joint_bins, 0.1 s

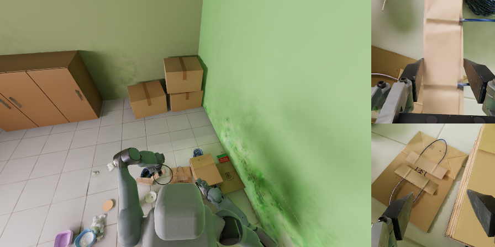R joints -80 44 7 122 28 -41 1, 370 -139 248, 56 35 -75, 61 -79 8, 64. L joints -39 -73 126 -82 89 -31 -15, 481 193 206, 1 5 -100, 92 38 2, 47. Camera -73 -1 1545, 66 -4 -75, -4 -100 3

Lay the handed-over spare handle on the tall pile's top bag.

155 117 102 124 146 128 134 162 130 132 121 128 104 119 144 100
